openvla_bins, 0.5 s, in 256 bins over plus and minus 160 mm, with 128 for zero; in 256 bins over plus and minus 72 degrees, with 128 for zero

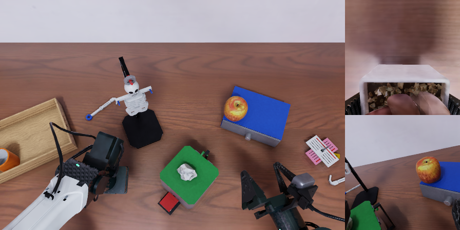R 205 130 623, -33 -82 47, 90 -11 42, 96. L -164 177 751, 2 23 97, 100 3 -3, 50. Camera 803, -1 -44 -90

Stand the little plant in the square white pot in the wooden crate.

128 128 128 128 128 128 255 128 128 128 128 128 128 102
